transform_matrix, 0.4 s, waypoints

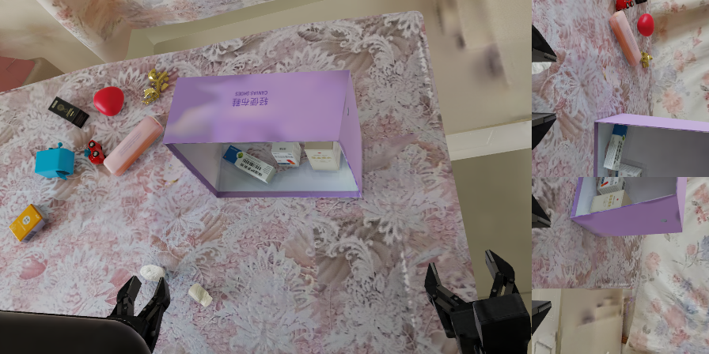R 252 -270 170, 85 23 -47, 26 -96 0, 69. L 202 254 93, 90 0 -43, 0 -100 1, 50. Camera 155 -198 890, 29 28 -91, 8 -96 -27
right matrix: 0.456 0.264 0.850 0.252 0.126 -0.965 0.232 -0.270 0.881 0.001 -0.473 0.170; gripper: 0.069
left matrix: 0.429 0.000 0.903 0.202 0.005 -1.000 -0.002 0.254 0.903 0.006 -0.429 0.093; gripper: 0.050

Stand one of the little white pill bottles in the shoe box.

right matrix: 0.456 0.264 0.850 0.252 0.126 -0.964 0.233 -0.270 0.881 0.001 -0.473 0.170; gripper: 0.070
left matrix: 0.449 -0.003 0.893 0.186 -0.002 -1.000 -0.002 0.287 0.893 -0.001 -0.449 0.081
